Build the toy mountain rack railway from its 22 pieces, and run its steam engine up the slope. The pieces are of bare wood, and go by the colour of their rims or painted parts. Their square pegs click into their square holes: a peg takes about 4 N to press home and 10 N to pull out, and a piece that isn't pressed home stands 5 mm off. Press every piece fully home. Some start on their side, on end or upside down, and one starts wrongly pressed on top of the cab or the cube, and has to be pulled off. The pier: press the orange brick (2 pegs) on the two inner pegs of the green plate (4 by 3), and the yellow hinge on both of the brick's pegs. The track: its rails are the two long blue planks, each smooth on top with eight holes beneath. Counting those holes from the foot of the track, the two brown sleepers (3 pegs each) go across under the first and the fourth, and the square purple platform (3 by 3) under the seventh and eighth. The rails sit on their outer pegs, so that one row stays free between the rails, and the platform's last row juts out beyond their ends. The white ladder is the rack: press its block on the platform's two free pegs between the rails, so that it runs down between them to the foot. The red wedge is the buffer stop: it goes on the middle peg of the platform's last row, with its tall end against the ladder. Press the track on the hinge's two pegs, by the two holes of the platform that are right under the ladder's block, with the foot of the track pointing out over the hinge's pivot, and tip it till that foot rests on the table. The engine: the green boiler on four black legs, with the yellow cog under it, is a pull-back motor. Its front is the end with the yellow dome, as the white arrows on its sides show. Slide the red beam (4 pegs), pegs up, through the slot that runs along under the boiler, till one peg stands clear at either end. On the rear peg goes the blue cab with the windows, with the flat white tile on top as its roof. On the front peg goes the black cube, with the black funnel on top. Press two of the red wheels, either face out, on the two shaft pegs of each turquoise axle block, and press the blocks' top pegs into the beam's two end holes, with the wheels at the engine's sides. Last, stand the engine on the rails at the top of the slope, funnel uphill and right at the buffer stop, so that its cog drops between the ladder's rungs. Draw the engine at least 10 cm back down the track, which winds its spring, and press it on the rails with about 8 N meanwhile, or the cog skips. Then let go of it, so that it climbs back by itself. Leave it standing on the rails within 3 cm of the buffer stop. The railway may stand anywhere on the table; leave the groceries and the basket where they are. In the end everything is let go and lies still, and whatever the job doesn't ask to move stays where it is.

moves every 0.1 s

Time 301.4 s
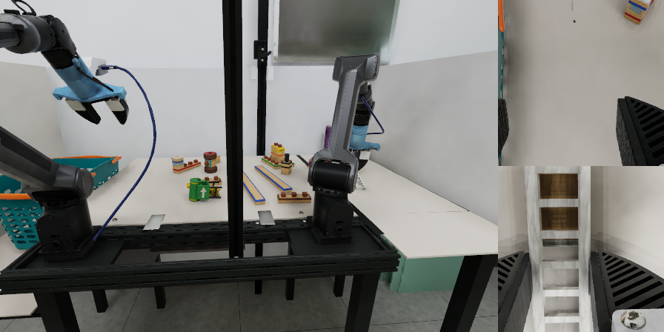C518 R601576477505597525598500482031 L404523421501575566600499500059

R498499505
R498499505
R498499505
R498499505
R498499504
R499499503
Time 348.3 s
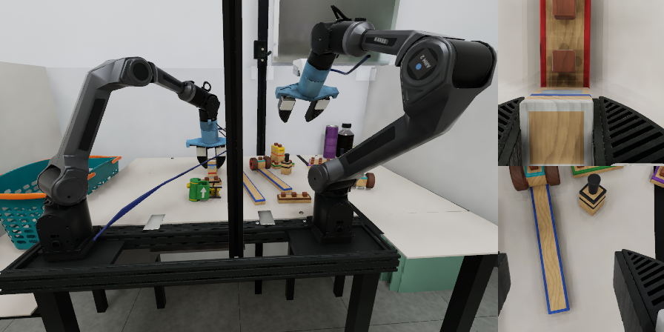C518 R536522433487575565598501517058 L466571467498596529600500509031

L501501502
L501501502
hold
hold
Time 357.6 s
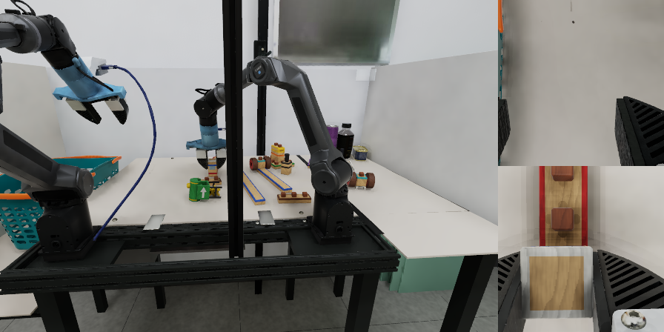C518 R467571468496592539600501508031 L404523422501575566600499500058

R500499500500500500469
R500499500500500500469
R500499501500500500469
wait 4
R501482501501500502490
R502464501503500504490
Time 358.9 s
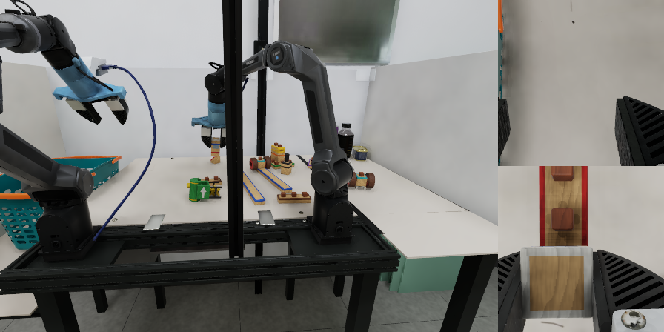C518 R472549471486588545599509514031 L404523422501575566600499500058

R544469513503492500490
R544482512502493498490
R540490511501495498490
R538497511500495498490
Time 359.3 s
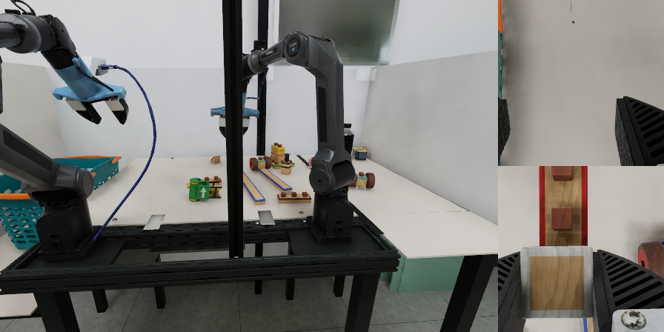C518 R485543475485588545598507520031 L404523422501575566600499500058

R538500512500495498490
R538503513500495497490
R537509512499494497490
R534512510498493497490
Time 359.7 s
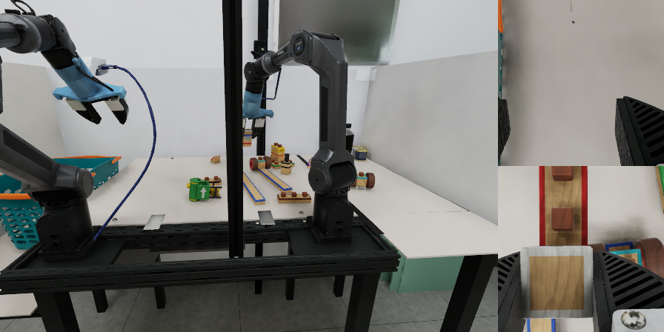C518 R500545479486590542597503526031 L404523422501575566600499500058

R529513509498493497490
R522511507499494498490
R515512506499496499490
R509514505498497500490
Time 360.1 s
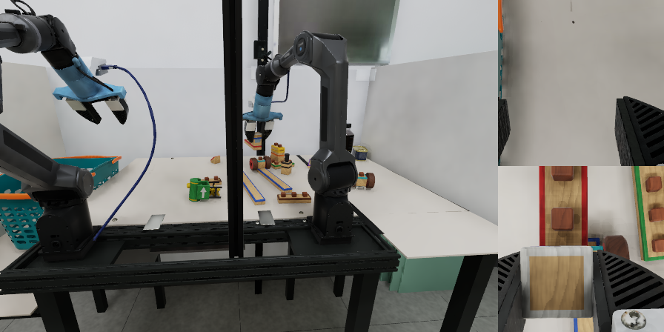C518 R508549480487591539595501531031 L404523422501575566600499500058

R506514504
R504513503499498500490
R503512503
R503511504499499500490
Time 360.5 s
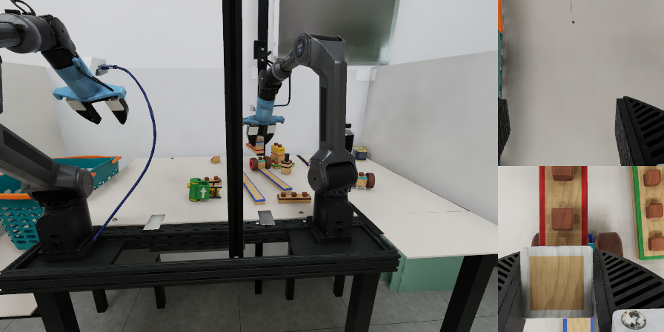C518 R510552481487592537594500533031 L404523422501575566600499500058

R504510504
R504510503499499501490
R502507503
R501505503
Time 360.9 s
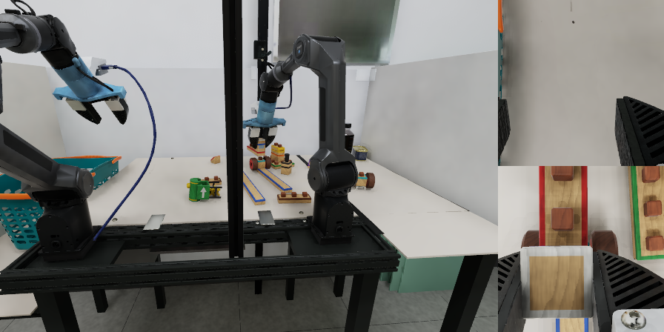C518 R511554481487592536594500534031 L404523422501575566600499500058

R500504502
R499503502
R499503502
R499502502
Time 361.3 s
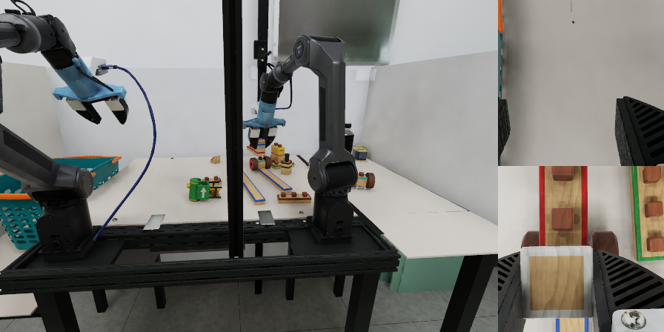C518 R511555481486592536594501534031 L404523422501575566600499500058

R500502502
R500502501
hold
hold
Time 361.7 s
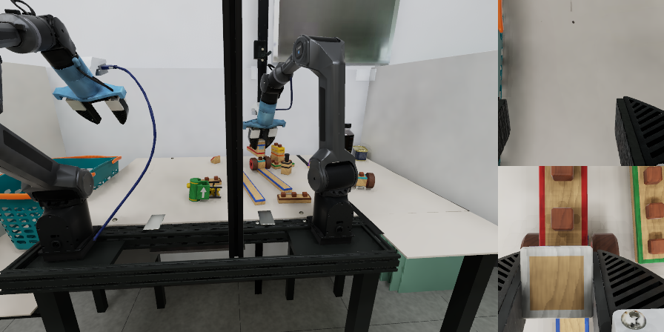C518 R511555481486592536594501534031 L404523422501575566600499500058

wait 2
R502500499
R504500499
R503500499
R502500500
R501500500
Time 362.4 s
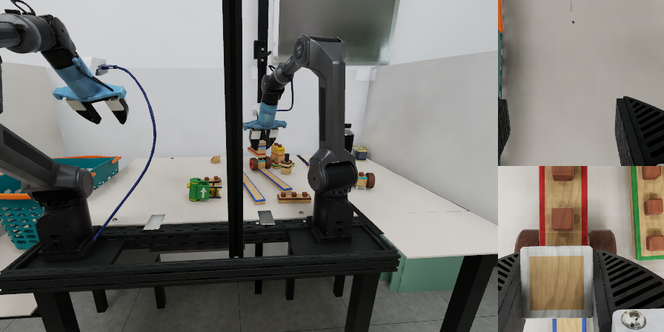C518 R512556481486592535594501534031 L404523422501575566600499500058

R500500500
R500501501
R500502500
R500503500
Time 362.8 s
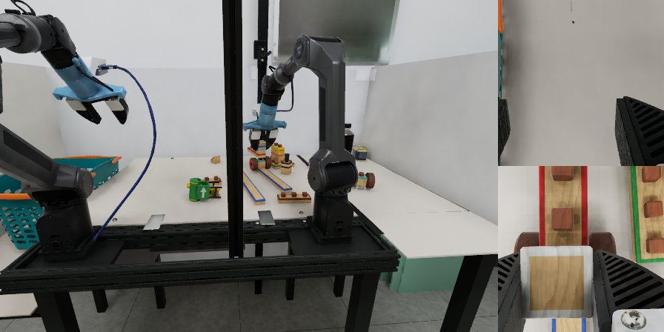C518 R512556482485592536594501534031 L404523422501575566600499500058

R500504500
R500503500
R500502500
hold
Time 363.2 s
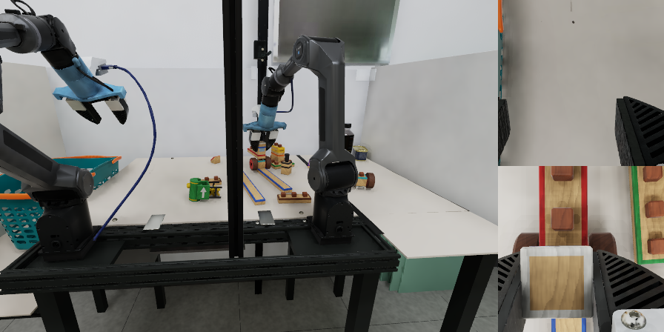C518 R512557482485592536594501534031 L404523422501575566600499500058

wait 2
R500507498499500499490
R499514496498500499490
R500518493
R501522490497500499490
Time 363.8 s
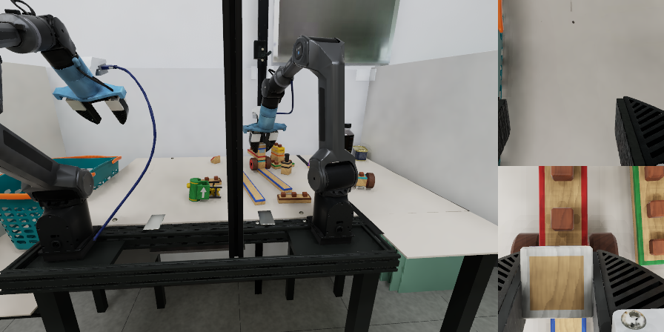C518 R512559482485592536594501534031 L404523422501575566600499500058

R502519491495500499490
R503516492492500500490
R502516492491500498490
R500516492491500496490
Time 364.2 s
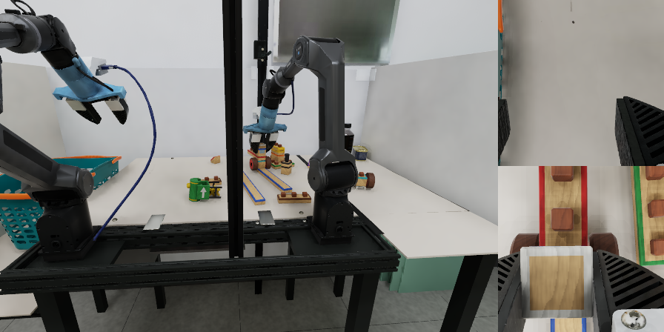C518 R512559482485592536594502534031 L404523422501575566600499500058

R500516491494500495490
R500516490497500495490
R503516491496500497490
R504516491495501499490
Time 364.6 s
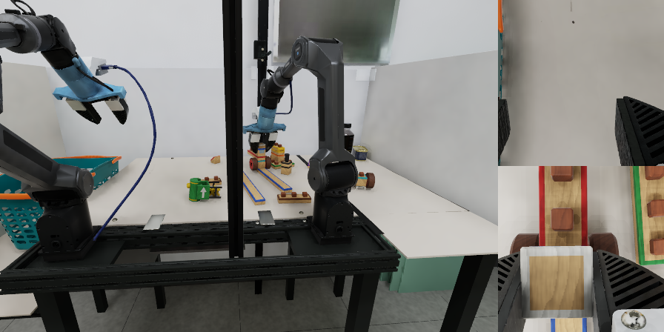C518 R512559482486592536594501534031 L404523422501575566600499500058

R504516491495500499490
R503516491495500499490
R502506496498500499490
R500495500501500500490
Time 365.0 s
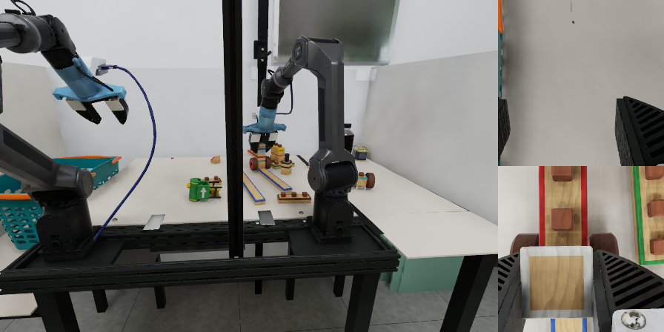C518 R512559482486592536594501534031 L404523422501575566600499500058

R500497500
R500498499
R500498499
R500498499
hold
R500498499
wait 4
R500489499 L505498500502497495515
R500479500 L509497500503494490515
R505471490501501500490 L511498501504491486508
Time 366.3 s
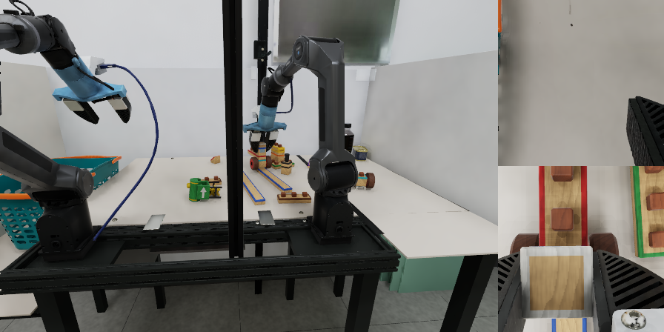C518 R512557480486593534594501534031 L405522421502573568600493504072

R509466482503502500490 L512499501503491484500
R511469478503503500490 L511500501502492485500
R514475473502503499490 L512501501502492486500
R517479470502503499490 L511503501501492485500
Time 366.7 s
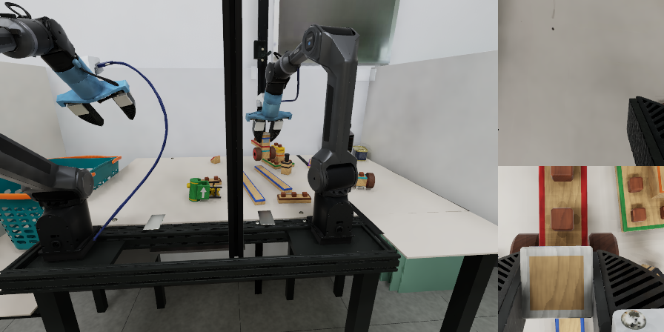C518 R516546473487591538595501531031 L409522422507570571596477513072

R518480469502503499490 L511503501501492485500
R518479469503503499490 L512504501500493486500
R518479468504503500490 L514504501499493485500
R518480469505503500490 L514504501499494485500
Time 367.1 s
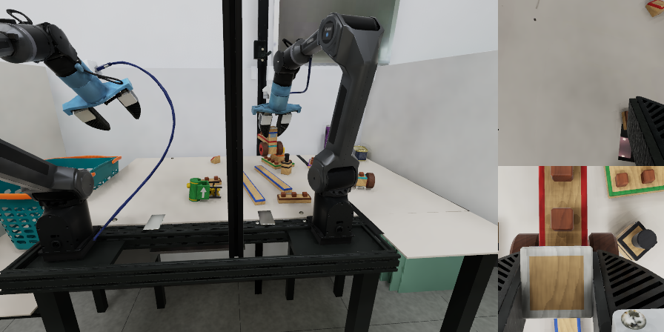C518 R521540463488590541596500528031 L413523422512569572591464520072

R517480469506503500490 L514506500498494485500
R518480468506504501490 L517507500497495484500
R518480469507504501490 L517507501497495484500
R517480469508503501490 L518507501496495485500
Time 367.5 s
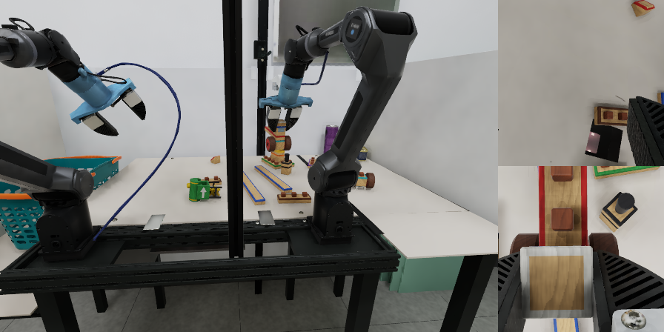C518 R526533452488587548597500524031 L417525422518568571582450527072

R517480468509503501490 L519508500495496485500
R516481469509503502490 L518509500494496485500
R517483468509503502490 L517511500493496486500
R517484467509504502490 L520512500492496485500
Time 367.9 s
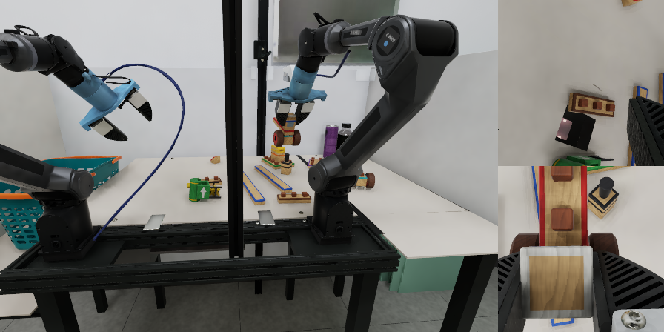C518 R532525440487580559598501520031 L423528422527568568570438534072

R517486468509504502490 L520512500492496486500
R512491480506503501490 L522514500490495484500
R507495492503501500490 L525516500487495483500
R502497500 L528517499485495482500
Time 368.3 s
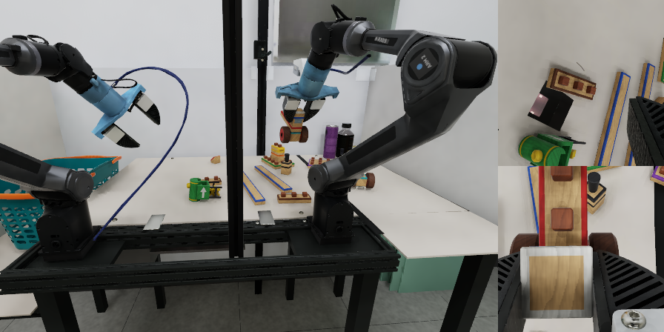C518 R536522432488575565599502517031 L430532422535570563556431545072

R500499502 L529518498484494482500
R500499502 L529519497483494483500
R500499502 L529519497482493484500
R500499502 L528519497481493486500
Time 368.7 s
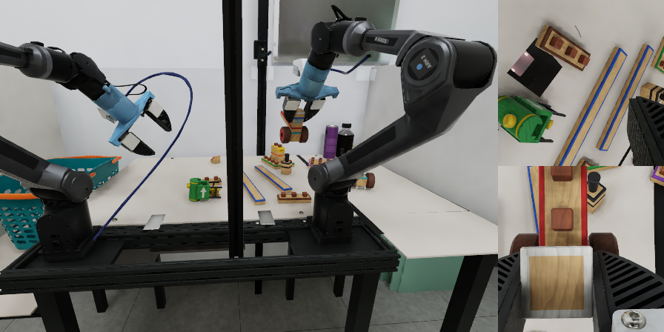C518 R536522432488575565598501518031 L439537421545573553539431562072

R500499502 L528519497481492486500
R500499502 L527519496480491487500
R499499502 L527520495480491488500
R499499502 L527520495479490490500
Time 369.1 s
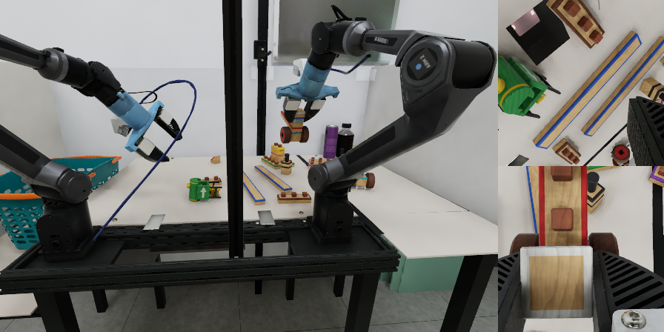C518 R536522432488575565598501518031 L448543420550576542523442578072

R499499502 L526520494479490491500
R499499501 L525520494480489491500
L524517495481488491500
L523516496481487492500
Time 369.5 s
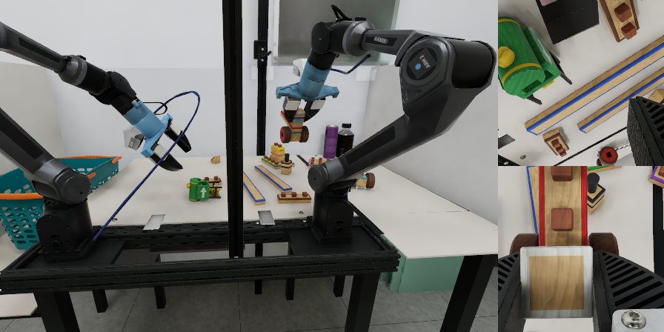C518 R536522432488575565598501518031 L456550418553579531507460591072

L522517495481487493500
L520517495481486493500
L519515496482485494500
L514509498488490496500
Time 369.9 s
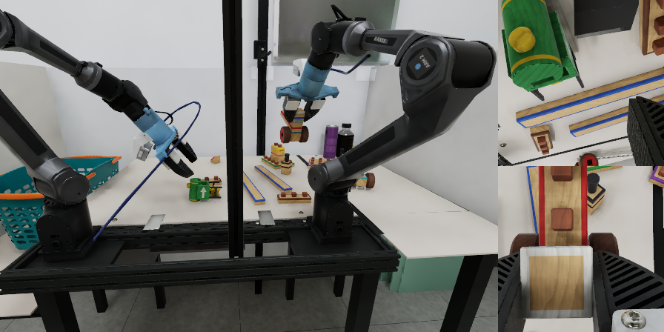C518 R536522432488575565598501518031 L461555417554581524489479597072

L512508497488490496500
L512508498488490496500
L511507498489490496500
L510507498491492498500
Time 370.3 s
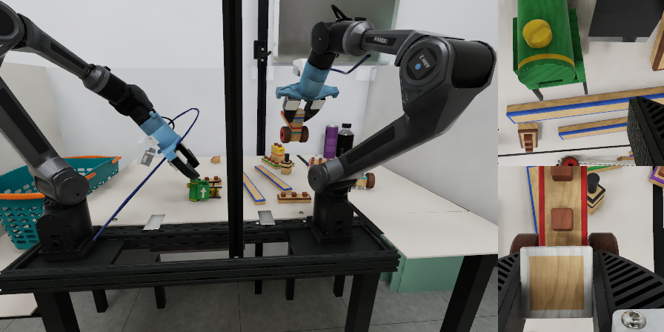C518 R536522432488575565598501518031 L463558417555581521478489597072

L508507497493495499500
L508508497493496499500
L507508497493496499500
L507508497493496499500
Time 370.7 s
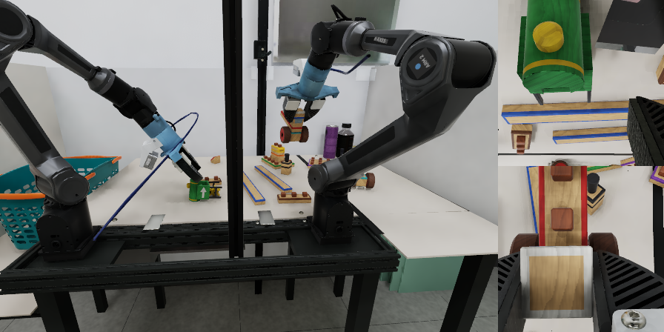C518 R536522432488575565598501518031 L465560417554582519471497596072

L506506497494497500500
L505504497496498500500
L504502498
L503502498
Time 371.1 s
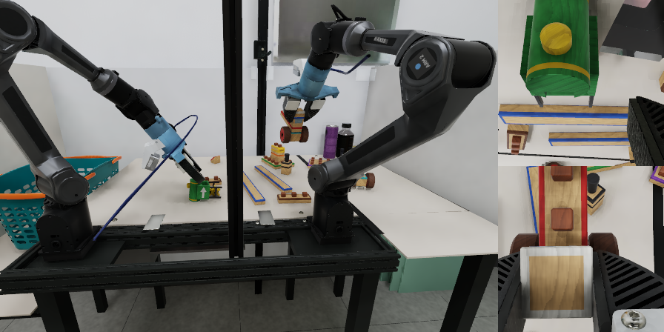C518 R536522432488575565598501518031 L466561416554582518468500595072

L503502498
L503502497
L502501498
hold
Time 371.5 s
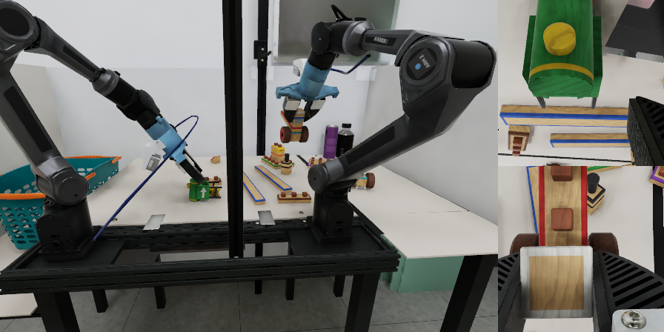C518 R536522432488575565598501518031 L467562416554582518468501595072

hold
hold
hold
L500508499
L501513499
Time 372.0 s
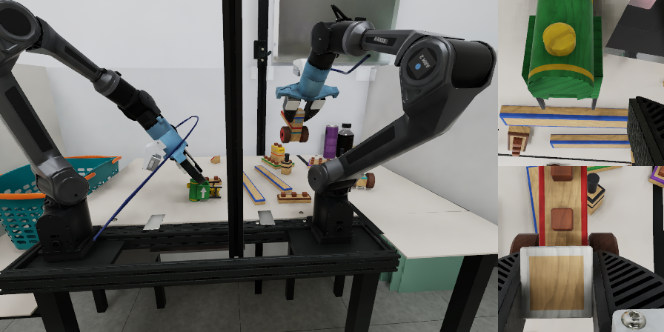C518 R536522432488575565598501518031 L467562416554583517468501595072

L501516500
L500512500
L499511500
L498510500
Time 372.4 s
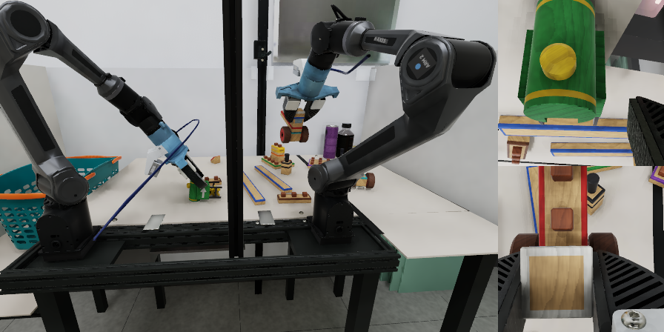C518 R536522432488575565598501518031 L467566416554582517469501595072

L498511500
L498511500
L497511500
L497511500
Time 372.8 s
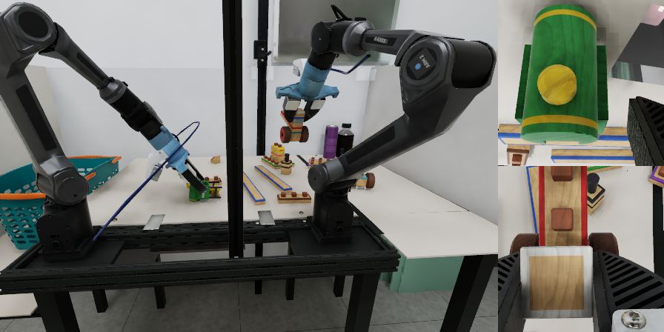C518 R536522432488575565598501518031 L468569416554582516469501595072

L497508500
L497506500
L497503501
L497503500
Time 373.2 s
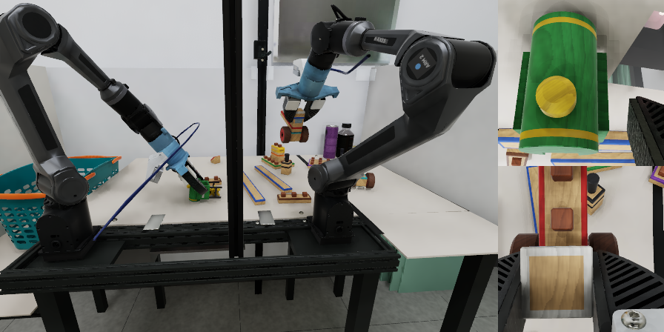C518 R536522432488575565598501518031 L468570416554582517469501595072

L497503500
L497503500
L497502500
L498501500
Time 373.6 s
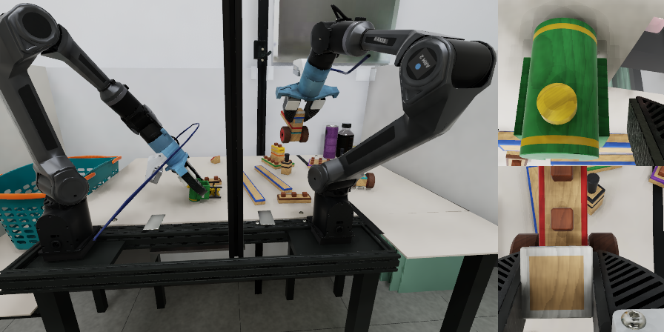C518 R536522432488575565598501518031 L467571416554582517469501595072

hold
hold
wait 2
L500500501500501500460
L500500500500501500460
